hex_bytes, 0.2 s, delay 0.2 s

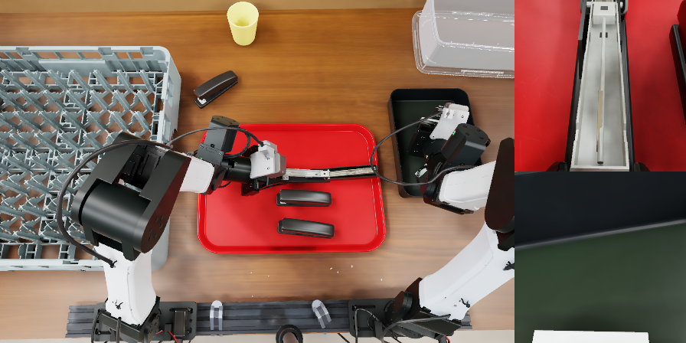R 408 767 361, 17 52 83, 98 1 -21, 39. L 57 770 237, 89 46 0, 1 -1 -100, 29. Camera 785, 0 95 31, 100 0 0

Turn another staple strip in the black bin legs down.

8017FE8047FE8047FDA45800800800800800800FFF
